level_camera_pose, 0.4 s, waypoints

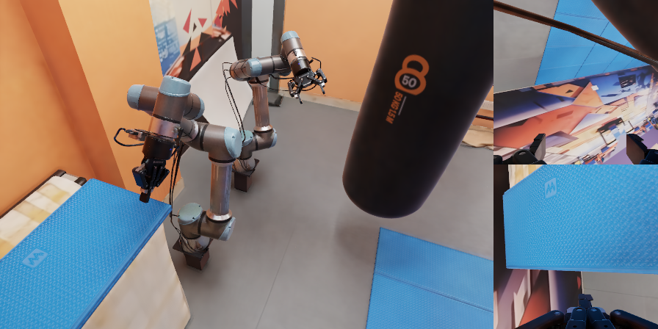R -272 641 586, -29 78 -55, 36 62 69, 0. L 255 644 1109, 24 42 -88, 90 -44 4, 88. Camera 1570, 0 67 75, 100 0 0
R432660397471578445536562569000 L564661527524542412590456504088

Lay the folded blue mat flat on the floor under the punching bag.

R392672375474580446535560571000
